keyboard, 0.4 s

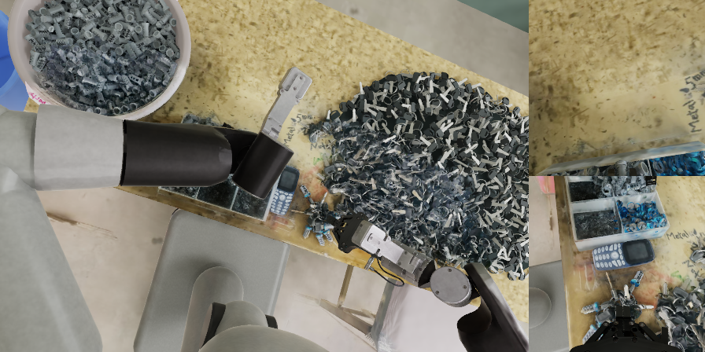R 291 716 -67, -54 75 39, 51 -8 85, 0. L 92 735 116, 0 95 32, 87 16 -46, 17. Camera 804, 19 98 4, 98 -19 0

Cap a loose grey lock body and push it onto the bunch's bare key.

L> x17
